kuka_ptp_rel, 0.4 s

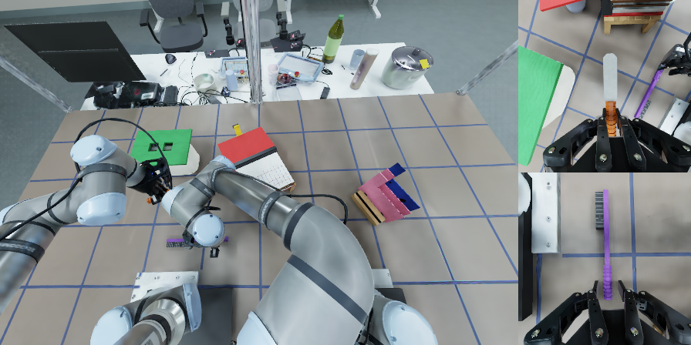R joints 140 -48 75 54 84 141, 243 171 44, 0 18 -98, 100 0 0, 44. L joints -74 -79 -125 -66 89 83, 398 349 179, 0 0 -100, -91 -41 0, 21. Camera 181 -34 810, 42 3 -91, -2 -100 -5

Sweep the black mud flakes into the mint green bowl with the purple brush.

R: PTP_REL {A1 -0.02, A2 0.48, A3 0.33, A4 -0.82, A5 0.00, A6 -0.02}
R: GRIP(43.7)
L: GRIP(0.0)
